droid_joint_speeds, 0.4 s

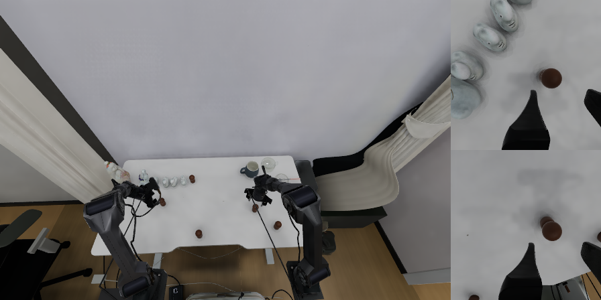R joints 18 122 -67 0 39 48, 343 -180 114, 0 1 -100, -48 -88 -1, 61. L joints 23 125 -68 -34 36 103, 387 375 106, 20 -27 -94, -81 -58 0, 62. Camera -54 11 1057, 63 -3 -78, -5 -100 1

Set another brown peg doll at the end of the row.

[0.00, 0.00, 0.00, 0.00, 0.00, 0.00, 0.39, -0.04, 0.14, -0.02, -0.10, -0.11, 0.08, 0.37]
